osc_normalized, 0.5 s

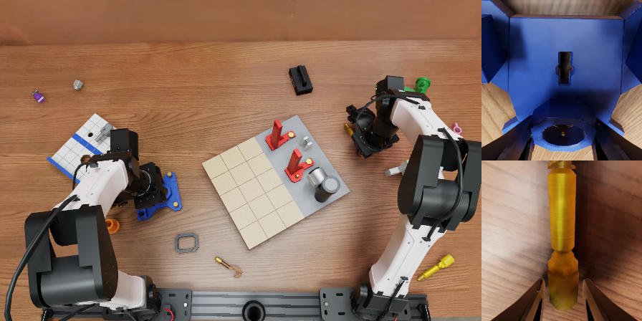R 385 -306 15, -2 0 -100, 41 -91 0, 33. L 269 238 23, 7 -24 -97, 97 26 1, 44. Camera 25 33 888, 36 0 -93, 0 -100 0

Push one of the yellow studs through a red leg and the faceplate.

[0.003, -0.004, 0.001, 0.004, 0.001, 0.000, 0.61, 0.000, 0.000, 0.000, 0.000, 0.000, 0.000, 1.00]
